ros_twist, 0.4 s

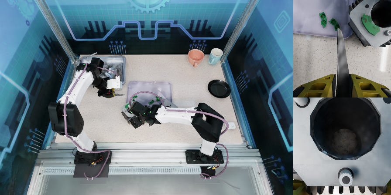R 211 59 66, 34 34 -88, 67 -74 -3, 65. L 318 201 169, 6 -37 -93, -100 -7 -3, 17. Camera -169 2 960, 50 1 -86, 0 -100 -1

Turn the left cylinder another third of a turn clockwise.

right_twist: {linear: {x: -0.013, y: 0.012, z: 0.003}, angular: {x: 0.00, y: 0.03, z: -0.70}}
right_gripper: {position: 0.046}
left_twist: {linear: {x: 0.000, y: 0.000, z: 0.000}, angular: {x: 0.00, y: 0.00, z: 0.00}}
left_gripper: {position: 0.000}
